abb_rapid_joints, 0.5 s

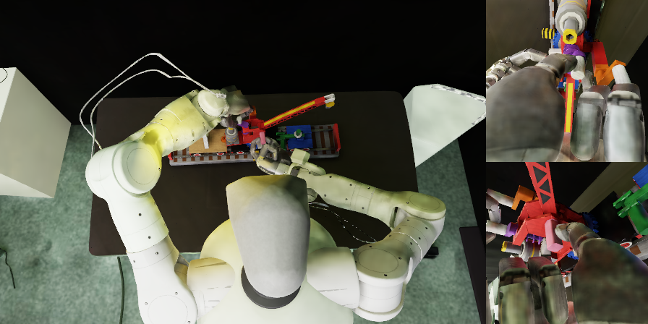R joints 51 -44 7 104 128 5 -9, 465 -29 161, 98 13 -17, 10 -98 -17, 13, tips -29 -86 195, -26 -104 195, -15 -76 99, 4 -80 92, 22 -87 79. L joints 131 -16 -60 86 -73 -5 12, 511 46 223, 0 0 -100, 73 -69 0, 15, tips -31 92 191, -30 114 191, -12 79 97, 5 80 91, 24 86 80. Camera 3 52 1301, 32 -1 -95, -7 -100 -1
T_ROB_R: MoveAbsJ [51.1,-44.1,7.3,104.5,128.5,4.7,-9.2], vmax, fine, tool0;
T_ROB_R: g_MoveTo 12.8;
T_ROB_R: Set_thumb [-28.6,-86.2,194.9];
T_ROB_R: Set_index [-25.6,-103.7,195.4];
T_ROB_R: Set_middle [-15.5,-75.7,99.4];
T_ROB_R: Set_ring [3.7,-80.2,92.1];
T_ROB_R: Set_little [22.1,-87.1,79.1];
T_ROB_L: MoveAbsJ [130.7,-16.0,-59.7,86.1,-72.5,-4.8,12.2], vmax, fine, tool0;
T_ROB_L: g_MoveTo 14.5;
T_ROB_L: Set_thumb [-30.9,92.1,191.1];
T_ROB_L: Set_index [-30.1,114.1,190.7];
T_ROB_L: Set_middle [-12.3,79.2,97.3];
T_ROB_L: Set_ring [5.3,80.3,91.2];
T_ROB_L: Set_little [24.5,85.6,80.4];

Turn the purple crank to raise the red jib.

T_ROB_R: MoveAbsJ [51.1,-44.1,7.3,104.5,128.5,4.8,-9.2], vmax, fine, tool0;
T_ROB_R: g_MoveTo 1.6;
T_ROB_R: Set_thumb [-28.9,-85.3,195.4];
T_ROB_R: Set_index [-25.6,-103.6,195.3];
T_ROB_R: Set_middle [-15.4,-75.6,99.5];
T_ROB_R: Set_ring [3.8,-80.2,92.2];
T_ROB_L: MoveAbsJ [131.7,-16.8,-60.0,88.5,-72.7,-5.1,11.2], vmax, fine, tool0;
T_ROB_L: g_MoveTo 1.2;
T_ROB_L: Set_thumb [-31.0,91.8,191.2];
T_ROB_L: Set_middle [-12.2,79.1,97.4];
